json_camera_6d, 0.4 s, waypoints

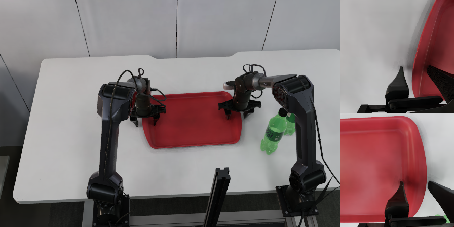R 267 6 1476, -1 53 85, 100 -5 4, 61. L -98 35 1459, 2 60 80, 100 -7 3, 62. Camera 1216, 0 -59 -81
{"right": {"position": [0.267, 0.006, 1.476], "rotation": [-0.065, -0.844, 0.532, 0.998, -0.051, 0.039], "gripper": 0.061}, "left": {"position": [-0.098, 0.035, 1.459], "rotation": [-0.075, -0.796, 0.601, 0.997, -0.070, 0.031], "gripper": 0.062}}

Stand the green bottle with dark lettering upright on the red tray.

{"right": {"position": [0.275, -0.021, 1.437], "rotation": [-0.030, -0.848, 0.529, 0.999, -0.012, 0.036], "gripper": 0.062}, "left": {"position": [-0.088, 0.016, 1.425], "rotation": [0.005, -0.862, 0.507, 0.999, -0.017, -0.038], "gripper": 0.062}}
